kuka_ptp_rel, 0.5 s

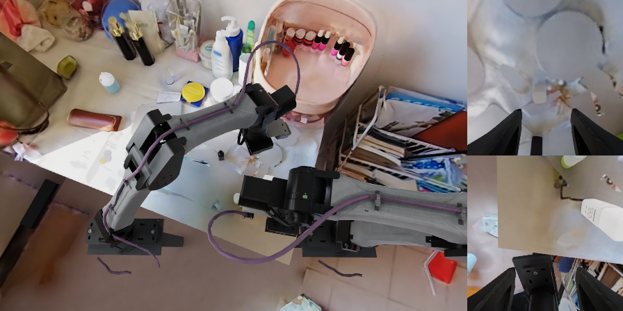R joints 78 75 63 -78 0 -3, 41 -114 157, 0 0 -100, 99 -16 0, 53. L joints -55 132 112 -68 2 15, 256 -66 63, 0 -4 -100, -94 -34 2, 45. Camera -39 -5 796, 33 0 -94, 1 -100 0

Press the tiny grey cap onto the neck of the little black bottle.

R: GRIP(54.6)
L: PTP_REL {A1 0.02, A2 -0.30, A3 -0.60, A4 0.52, A5 0.08, A6 0.08}
L: GRIP(44.8)
